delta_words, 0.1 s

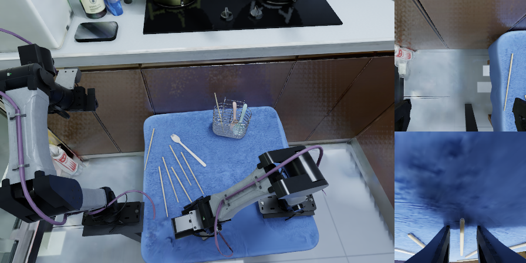R -23 826 194, -24 87 43, -86 1 -51, 23. L -374 544 438, -4 89 45, 100 1 7, 90. Camera 840, -1 85 53, 100 1 0

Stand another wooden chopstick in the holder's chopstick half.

R right 1 tipaway 0 close 3 L right 0
